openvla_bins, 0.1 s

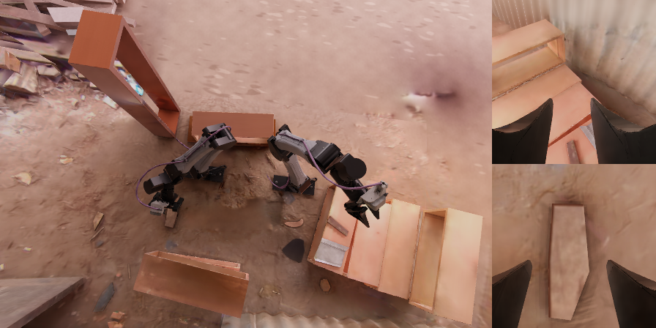R -358 212 1251, -16 90 41, -98 -19 3, 77. L 390 173 827, 59 80 -13, -81 57 -15, 39. Camera 1340, 0 -23 -97

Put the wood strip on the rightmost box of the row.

129 128 127 128 128 127 227 128 128 128 128 128 128 112
